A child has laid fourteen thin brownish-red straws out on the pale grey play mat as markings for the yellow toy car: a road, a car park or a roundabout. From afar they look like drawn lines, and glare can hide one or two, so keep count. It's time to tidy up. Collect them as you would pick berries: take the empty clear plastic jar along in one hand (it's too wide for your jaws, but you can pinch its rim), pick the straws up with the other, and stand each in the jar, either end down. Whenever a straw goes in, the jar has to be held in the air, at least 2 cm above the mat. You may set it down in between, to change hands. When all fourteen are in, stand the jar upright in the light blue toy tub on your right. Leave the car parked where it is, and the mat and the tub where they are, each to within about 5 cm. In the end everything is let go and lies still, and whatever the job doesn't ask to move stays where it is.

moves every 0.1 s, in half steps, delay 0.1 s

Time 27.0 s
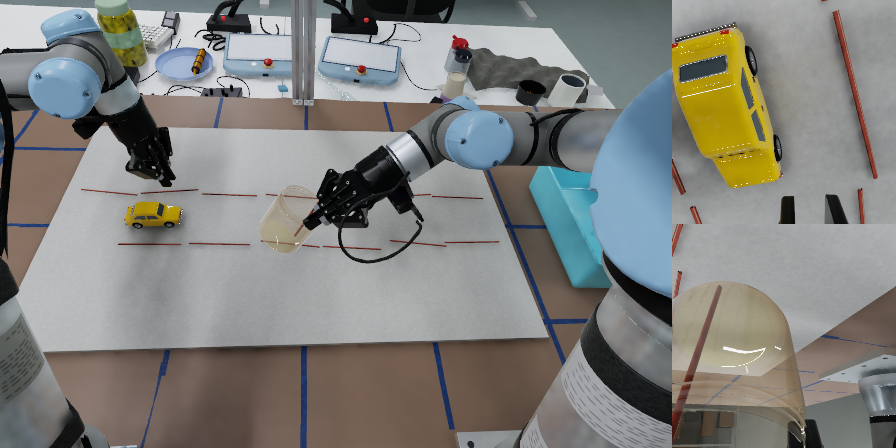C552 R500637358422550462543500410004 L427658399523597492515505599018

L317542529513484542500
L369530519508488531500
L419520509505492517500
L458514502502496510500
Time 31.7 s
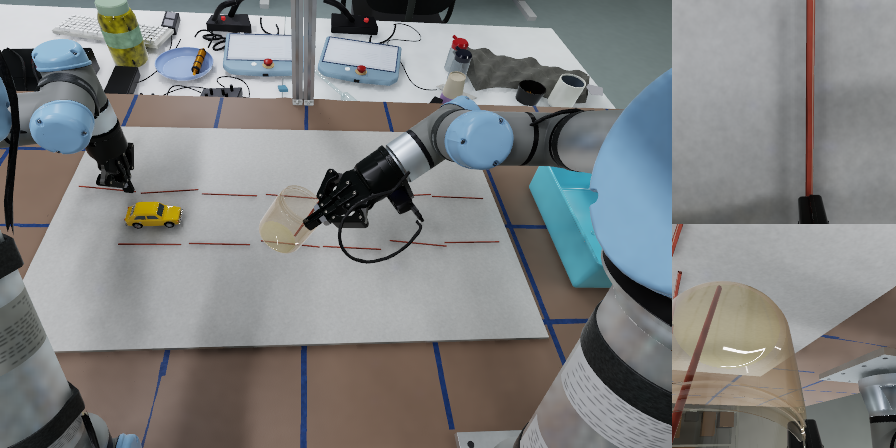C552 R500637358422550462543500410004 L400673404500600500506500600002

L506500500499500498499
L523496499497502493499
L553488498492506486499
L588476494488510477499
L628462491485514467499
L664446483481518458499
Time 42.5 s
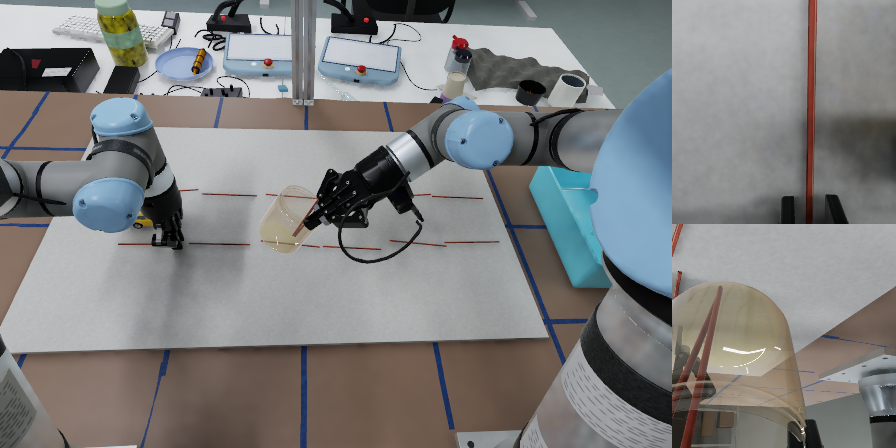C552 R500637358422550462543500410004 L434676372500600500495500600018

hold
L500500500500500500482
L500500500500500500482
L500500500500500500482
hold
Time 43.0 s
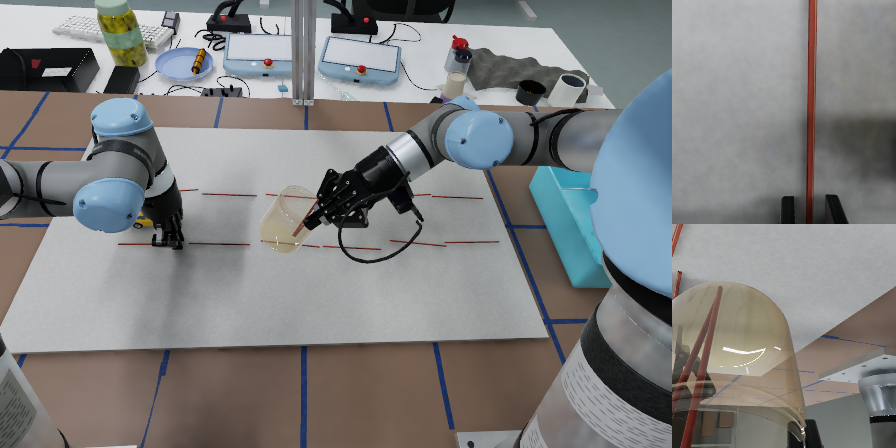C552 R500637358422550462543500410004 L434676372500600500495500600015

L500500500500500500489
hold
L500488500
L500478500
L500466500
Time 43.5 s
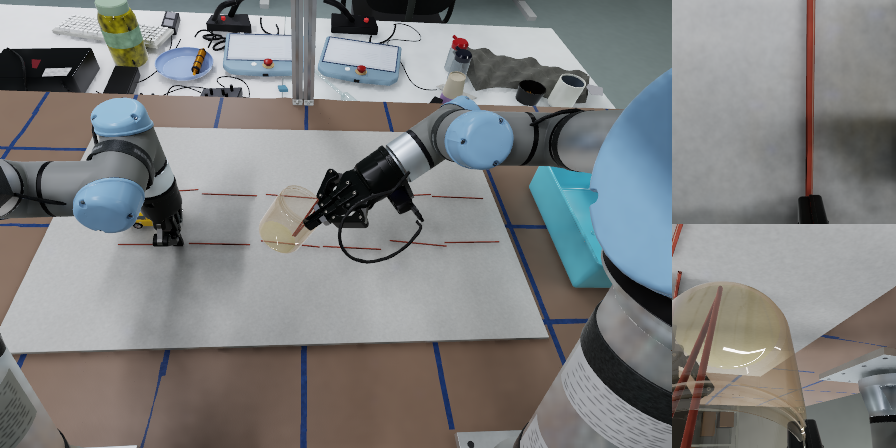C552 R500637358422550462543500410004 L434676372500600500495500600002

L499456503
L499462503
L499472503
L499482503
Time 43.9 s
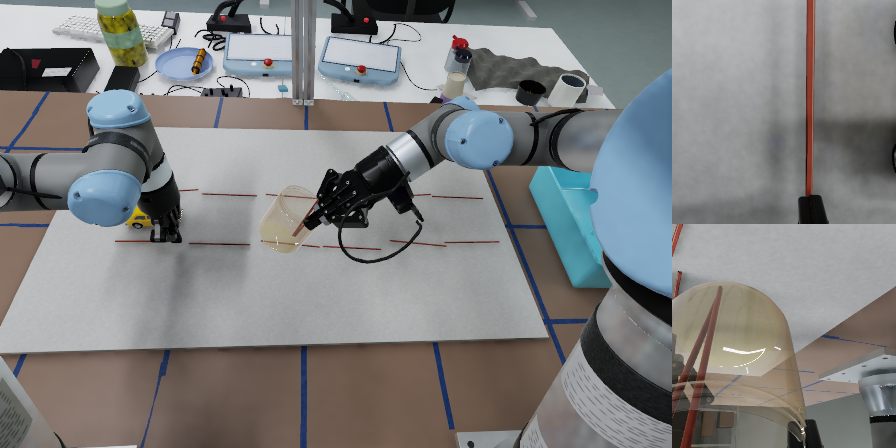C552 R500637358422550462543500410004 L434672371500600500495500600002

L499490503
L499494503
L499496503
hold
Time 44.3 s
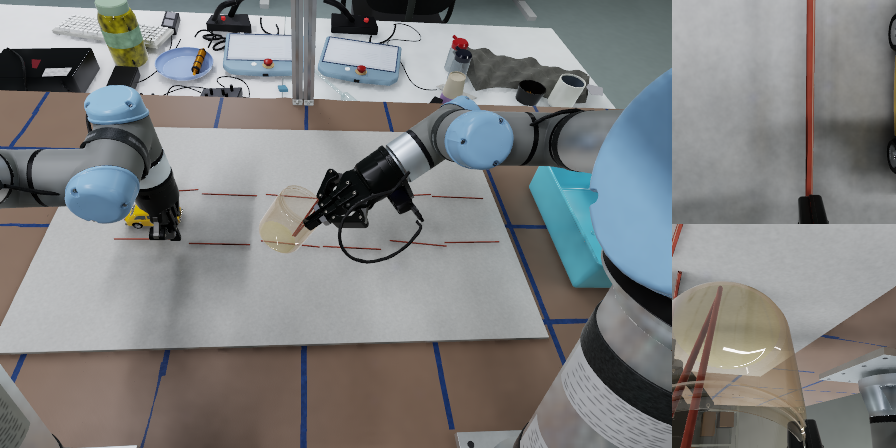C552 R500637358422550462543500410004 L434671371500600500495500600002

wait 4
L504500500
L513498501497502497499
L529492503493506492499
L550486506487510484499
L569478506482514477499
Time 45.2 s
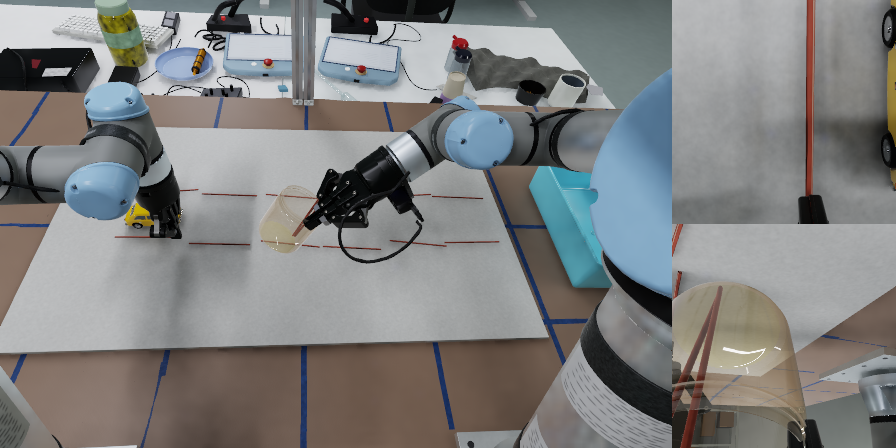C552 R500637358422550462543500410004 L435670372502600499495501600002

L589468507479518470499
L608454506474520463499
L624438503471522456499
L638420500469524450499
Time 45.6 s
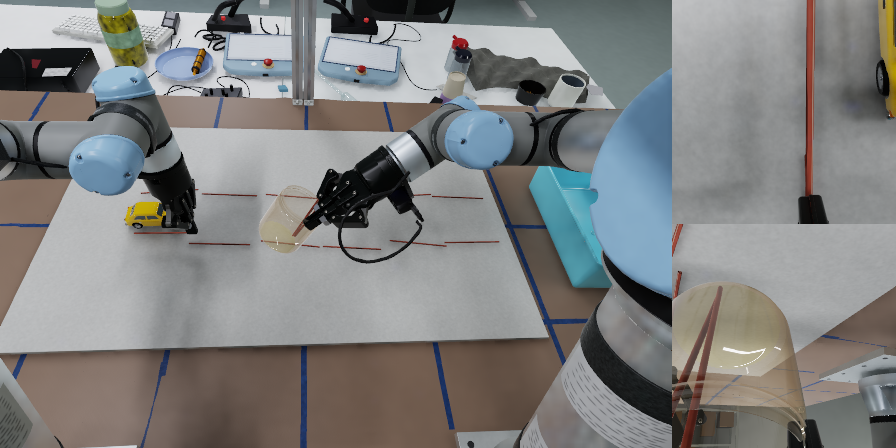C552 R500637358422550462543500410004 L445666373513599491503509600002

L648402498467522446499
L656382495466522443499
L661364493465518441499
L662348490464516439499
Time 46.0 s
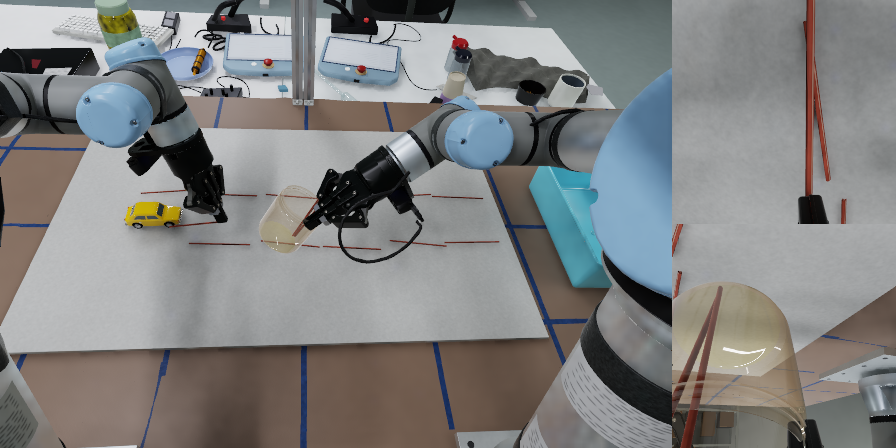C552 R500637358422550462543500410004 L462655373532592476516520597002

L662332490464512439499
L660320491466508438499
L655312493467504440499
L647308494469500444499
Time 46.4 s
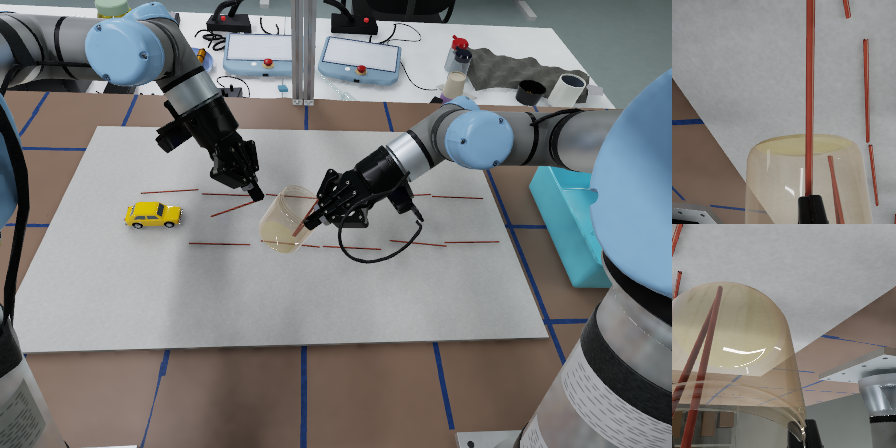C552 R500637358422550462543500410004 L481635372552576461527528592002

L637308498469498446499
L627314500472494451499
L616324503475492454499
L603338504477490460499
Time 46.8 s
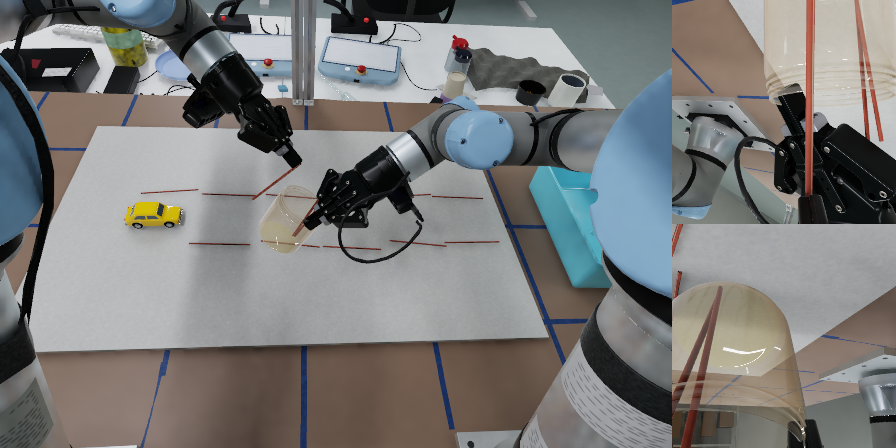C552 R500637358422550462543500410004 L498612372568557453534533588002

L588356505479490465499
L573378505482490473499
L558402505487492477499
L543430504490494485499
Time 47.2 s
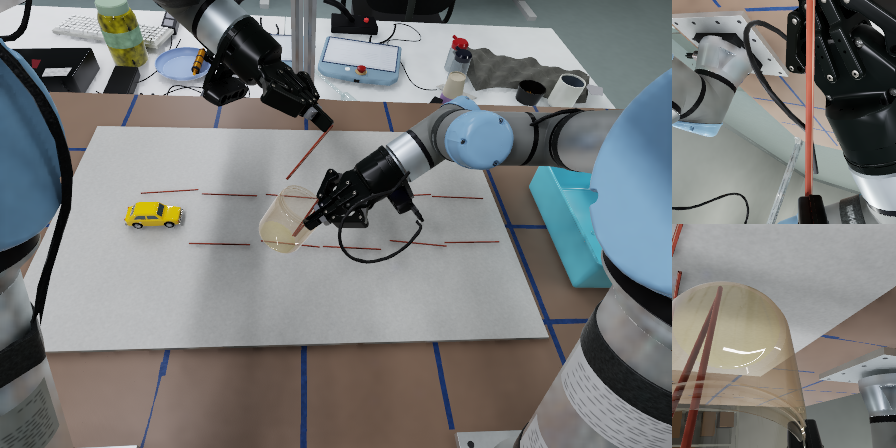C552 R500637358422550462543500410004 L509594373577542452536535587002

L527456502494496490499
L516476502496498495499
L509490501
L506496500
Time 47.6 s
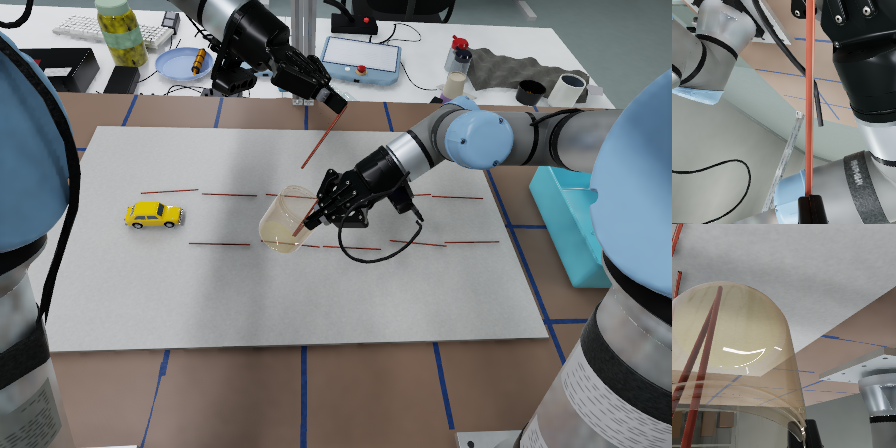C552 R500637358422550462543500410004 L513587373580536452536535586002

L504500500
hold
hold
hold
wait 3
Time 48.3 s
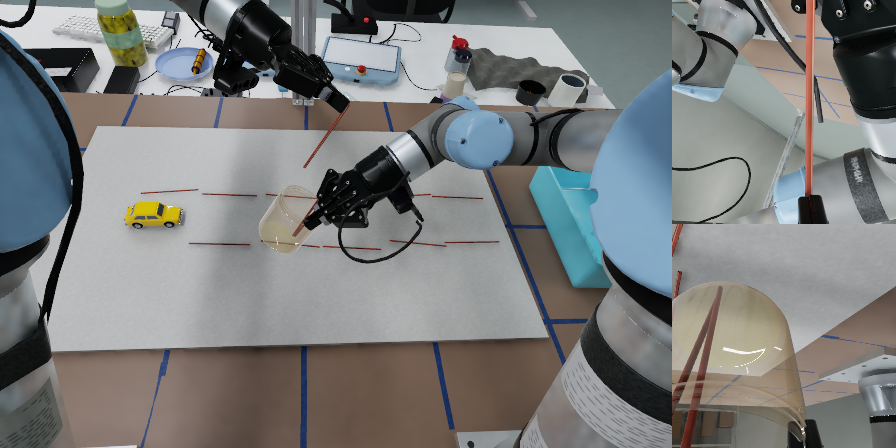C552 R500637358422550462543500410004 L513587373580536452536536586002

hold
L494518500501500497499
L478566505503500490499
L458630502506502483499
L440688496508502473499
L428722482511500468499
L429720468511498468499
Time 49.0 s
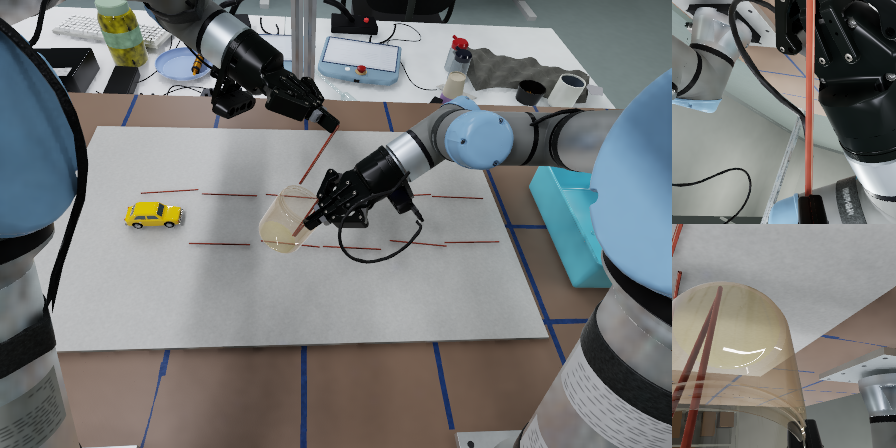C552 R500637358422550462543500410004 L509600373582532452538532587002

L440682464510498472499
L458624472507498480499
L475574480504498488499
L487538488502498495499
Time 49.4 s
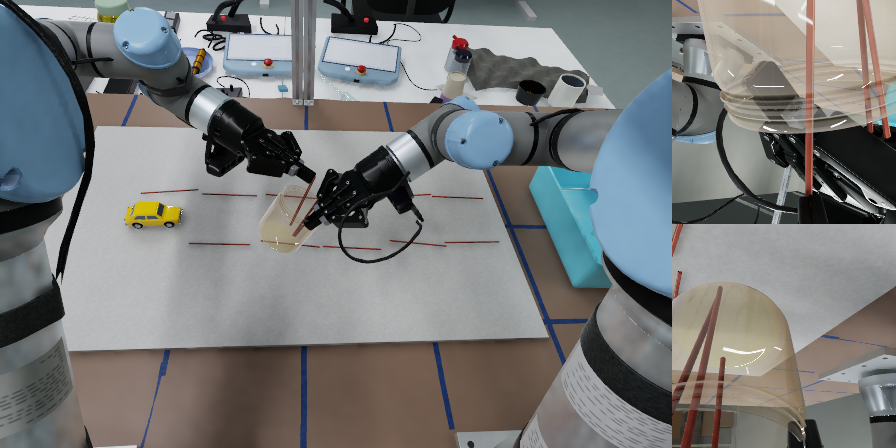C552 R500637358422550462543500410004 L502622370585524453541524588002

L493520494
L497510497
L497504499
hold
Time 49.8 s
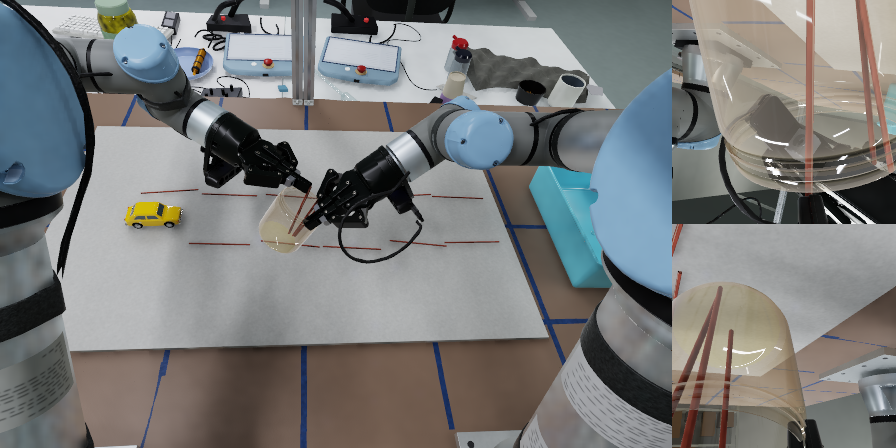C552 R500637358422550462543500410004 L501626369586522454541523588002

hold
hold
hold
hold
L491492506504496516517
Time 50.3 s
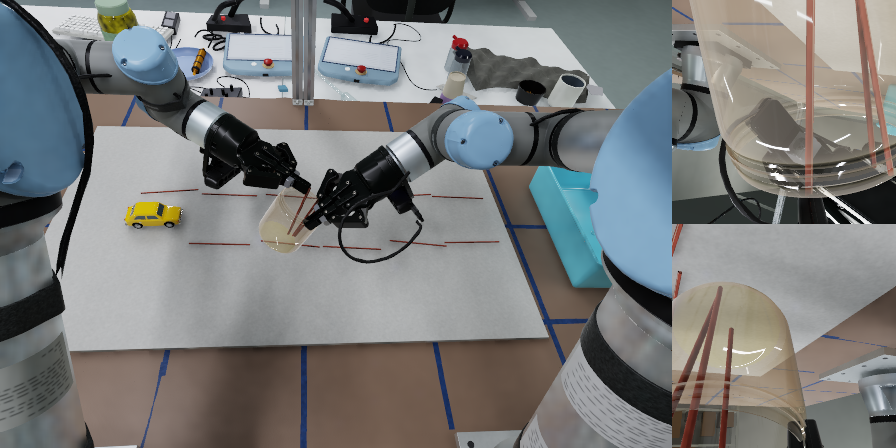C552 R500637358422550462543500410004 L501626369586522454541523588002

L483488511508492531517
L476484514514488544517
L468482517516486554517
L467480520518484560511
